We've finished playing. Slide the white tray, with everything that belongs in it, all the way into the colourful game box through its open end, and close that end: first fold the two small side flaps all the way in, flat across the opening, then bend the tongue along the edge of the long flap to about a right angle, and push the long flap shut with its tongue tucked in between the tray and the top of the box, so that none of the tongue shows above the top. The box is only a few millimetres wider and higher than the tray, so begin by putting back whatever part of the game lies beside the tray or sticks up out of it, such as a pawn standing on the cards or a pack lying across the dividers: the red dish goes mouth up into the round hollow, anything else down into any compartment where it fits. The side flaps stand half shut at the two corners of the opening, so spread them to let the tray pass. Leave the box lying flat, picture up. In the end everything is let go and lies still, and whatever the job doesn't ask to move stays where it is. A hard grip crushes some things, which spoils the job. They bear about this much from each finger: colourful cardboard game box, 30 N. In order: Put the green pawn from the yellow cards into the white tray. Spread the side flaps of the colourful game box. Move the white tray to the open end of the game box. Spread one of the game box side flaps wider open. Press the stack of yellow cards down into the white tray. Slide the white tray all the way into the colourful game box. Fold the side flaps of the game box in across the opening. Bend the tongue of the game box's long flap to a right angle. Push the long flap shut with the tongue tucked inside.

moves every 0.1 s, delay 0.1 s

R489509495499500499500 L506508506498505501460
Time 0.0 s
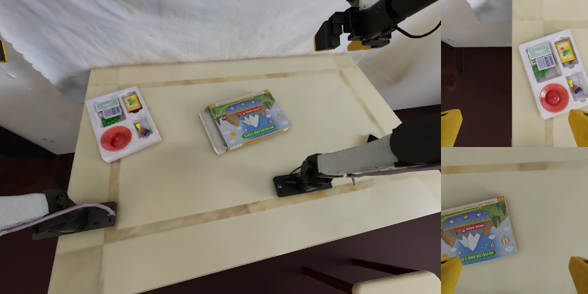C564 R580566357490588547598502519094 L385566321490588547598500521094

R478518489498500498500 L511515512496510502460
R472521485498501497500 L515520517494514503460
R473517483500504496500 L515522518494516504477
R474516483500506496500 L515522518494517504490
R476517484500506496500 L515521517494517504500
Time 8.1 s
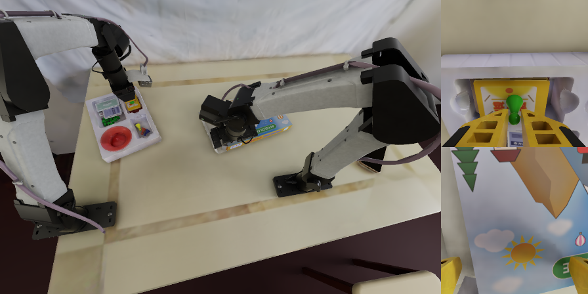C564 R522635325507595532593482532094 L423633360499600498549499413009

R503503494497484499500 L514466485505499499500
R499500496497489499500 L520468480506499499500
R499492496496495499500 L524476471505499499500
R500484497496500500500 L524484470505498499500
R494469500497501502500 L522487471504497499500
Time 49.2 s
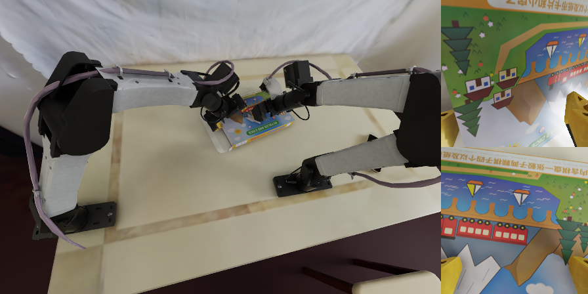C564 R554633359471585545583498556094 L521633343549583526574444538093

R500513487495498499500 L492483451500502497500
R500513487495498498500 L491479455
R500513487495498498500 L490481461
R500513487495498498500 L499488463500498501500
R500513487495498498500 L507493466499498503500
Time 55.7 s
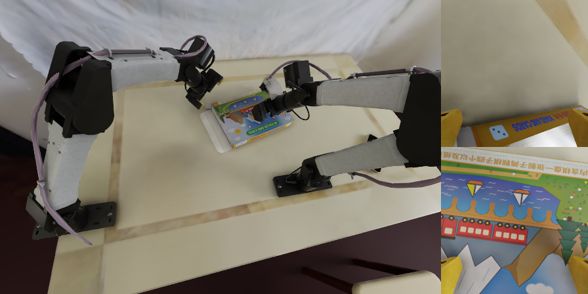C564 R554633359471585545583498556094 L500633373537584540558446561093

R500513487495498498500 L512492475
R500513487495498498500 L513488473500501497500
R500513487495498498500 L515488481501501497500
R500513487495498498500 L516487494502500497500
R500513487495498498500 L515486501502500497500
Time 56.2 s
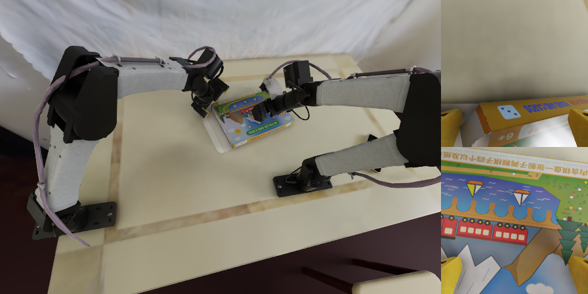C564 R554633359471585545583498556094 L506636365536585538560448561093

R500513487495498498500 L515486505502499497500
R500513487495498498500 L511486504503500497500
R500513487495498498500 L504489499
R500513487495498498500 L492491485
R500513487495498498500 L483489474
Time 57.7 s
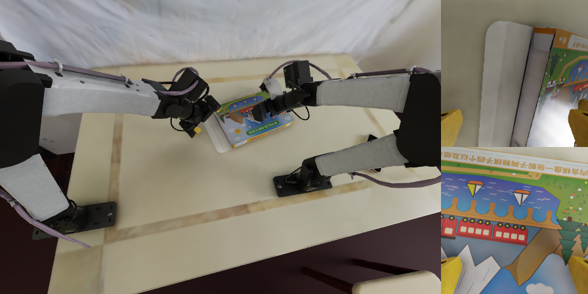C564 R554633359471585545583498556094 L499631338547581535565441548093

R500513487495498498500 L499494466502516496500
R500513487495498498500 L503496476502512497500
R500513487495498498500 L507497484502509497500
R500513487495498498500 L508499488502507497500
R500513487495498498500 L506503490500506498500
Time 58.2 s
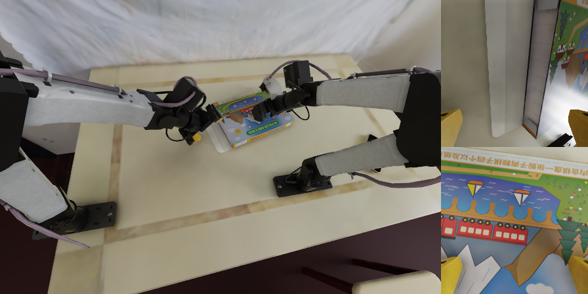C564 R554633359471585545583498556094 L501631331554578531568438539093

R500513487495498498500 L504507490500506499500
R500513487495498498500 L504510491499505500500
R500513487495498498500 L505511490499505500500
R500513487495498498500 L505510491499505500500
R500513487495498498500 L504506493499505499500
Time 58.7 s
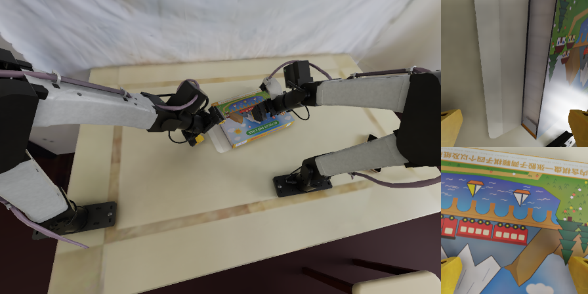C564 R554633359471585545583498556094 L503633330555578531568437537093

R500513487495498498500 L503503494499504499500
R500513487495498498500 L502501494500504499500
R500513487495498498500 L503500495500504499500
R500513487495498498500 L502500495500504499500
R500513487495498498500 L503500495500504499500
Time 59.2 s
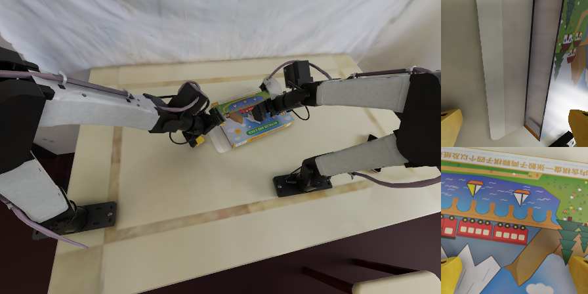C564 R554633359471585545583498556094 L503634329555578530569438537093

R500513487495498498500 L502500495500503499500
R500513487495498498500 L501501496
R500513487495498498500 L499501497
R500513487495498498500 L498502498
R500513487495498498500 L498502498
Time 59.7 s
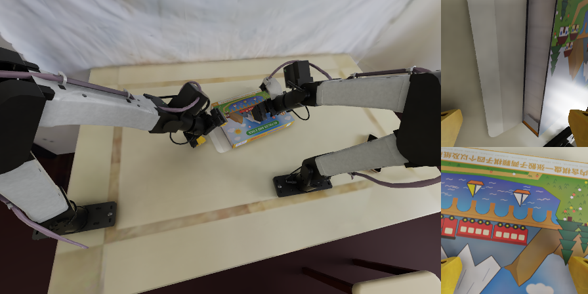C564 R554633359471585545583498556094 L504634329557577528569436534093

R500513487495498498500 L498502498
R500513487495498498500 L498502499
R500513487495498498500 L498502499
R500513487495498498500 L498501499
R500513487495498498500
R500513487495498498500
R500513487495498498500
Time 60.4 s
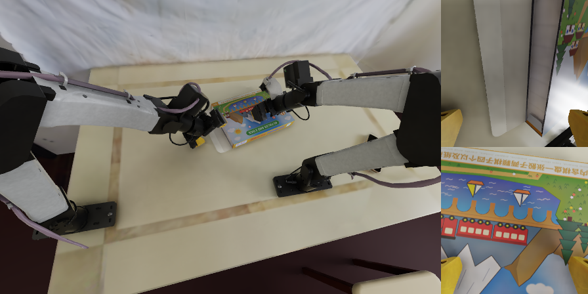C564 R554633359471585545583498556094 L504634328556578528570437535093

R500513487495498498500
R500513487495498498500
R500513487495498498500
R500513487495498498500
R500513487495498498500
R500513487495498498500
R500513487495498498500 L503501502
R500513487495498498500 L506504503
R500513487495498498500 L509507504500501500500
R500513487495498498500 L511510505
R500513487495498498500 L513511507
R500513487495498498500 L515510509
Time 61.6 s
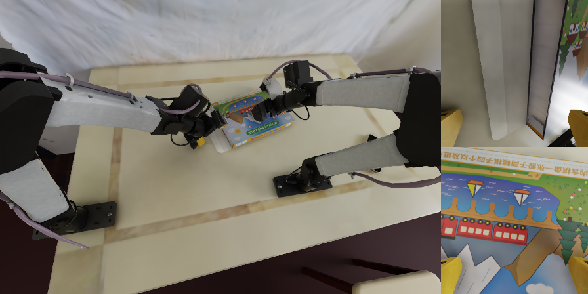C564 R554633359471585545583498556094 L505636329557578528570437534093

R500513487495498498500 L515510508
R500513487495498498500 L515509507
R500513487495498498500 L515509507
R500513487495498498500 L514509507
R500513487495498498500 L510505505
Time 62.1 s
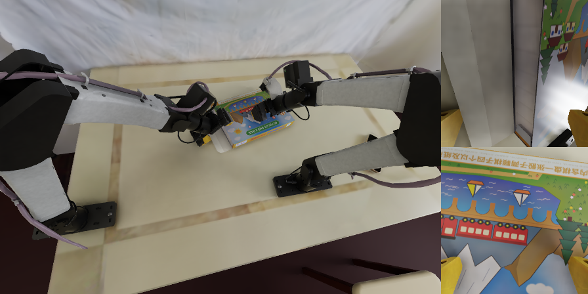C564 R554633359471585545583498556094 L510635331558577528569436533093

R500513487495498498500 L510502505
R500513487495498498500 L510499505
R500513487495498498500 L511495505
R500513487495498498500 L511492505
R500513487495498498500 L511489505
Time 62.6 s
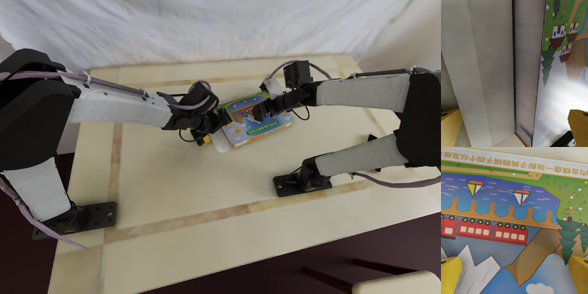C564 R554633359471585545583498556094 L510636331556579526571438534093

R500513487495498498500 L511486506
R500513487495498498500 L511484506
R500513487495498498500 L511482507502500497500
R500513487495498498500 L510481507502499497500
R500513487495498498500 L503477504
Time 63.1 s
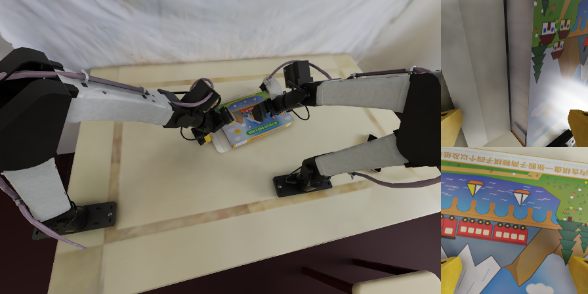C564 R554633359471585545583498556094 L511634331556579526571439534093

R500513487495498498500 L497471501502499497500
R500513487495498498500 L488475497501499500500
R500513487495498498500 L481481494500499502500
R500513487495498498500 L477494493498500505500
R500513487495498498500 L479501494498500506500
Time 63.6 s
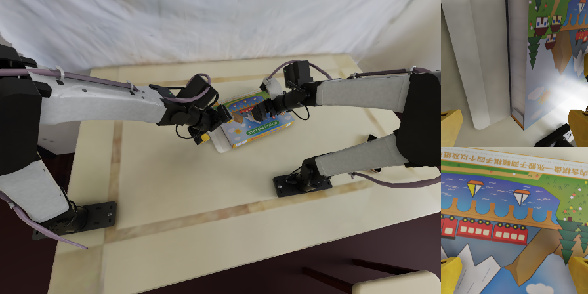C564 R554633359471585545583498556094 L508630328554581524573441535093

R500513487495498498500 L488503500500500504500
R500513487495498498500 L496502505
R500513487495498498500 L499502507502499501500
R500513487495498498500 L500505507
R500513487495498498500 L500508507501499502500
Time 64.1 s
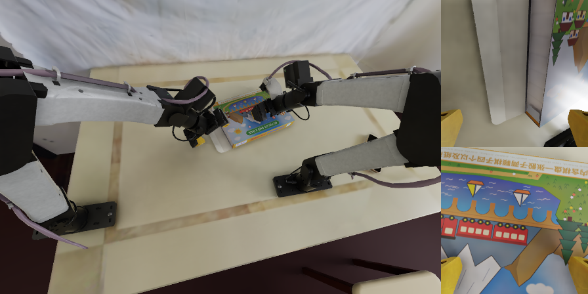C564 R554633359471585545583498556094 L505632326551583522575444536093

R500513487495498498500 L501511507500499503500
R500513487495498498500 L501514507500499504500
R500513487495498498500 L502512508500499503500
R500513487495498498500 L502505509
R500513487495498498500 L503500509
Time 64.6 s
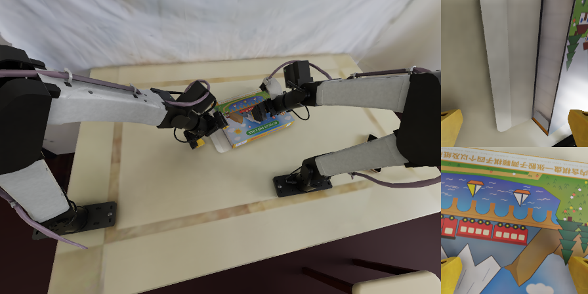C564 R554633359471585545583498556094 L504635326549585521576447537093

R500513487495498498500 L503499510
R500513487495498498500 L503499510
R500513487495498498500 L503499509
R500513487495498498500 L503499507
R500513487495498498500 L501500505
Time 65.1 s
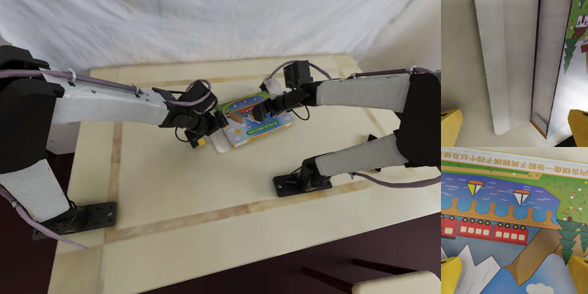C564 R554633359471585545583498556094 L505635327549584522576446537093

R500513487495498498500 L500500503
R500513487495498498500
R500513487495498498500
R500513487495498498500
R500513487495498498500
R500513487495498498500
R500513487495498498500 L490503497497500506500
R500513487495498498500 L481505493494499513500
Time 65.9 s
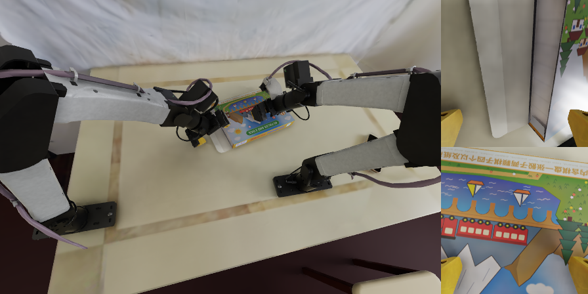C564 R554633359471585545583498556094 L505635328547585522577448537093

R500513487495498498500 L477505492493499516500
R500513487495498498500 L477504494494499516500
R500513487495498498500 L478504495495500516500
R500513487495498498500 L478505495495500517500
R500513487495498498500 L481505496494500517500
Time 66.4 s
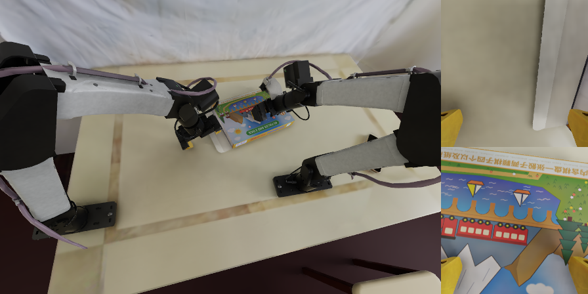C564 R554633359471585545583498556094 L494638323524597510587474542093

R500513487495498498500 L484505497494500516500
R500513487495498498500 L491503499497500510500
R500513487495498498500 L492503499498500509500
R500513487495498498500 L491502497497500510500
R500513487495498498500 L492503497497500510500
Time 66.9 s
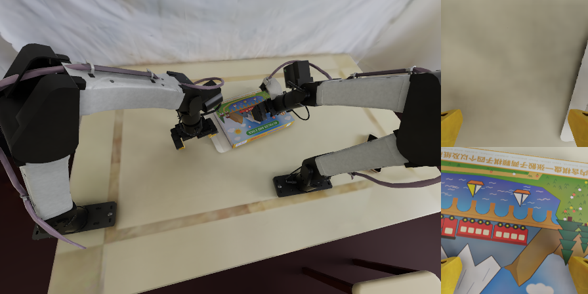C564 R554633359471585545583498556094 L489639321507600501590493544093

R500513487495498498500 L495504498498500508500
R500513487495498498500 L500505500500500504500
R500513487495498498500 L504505501
R500513487495498498500 L505505501
R500513487495498498500 L505505500
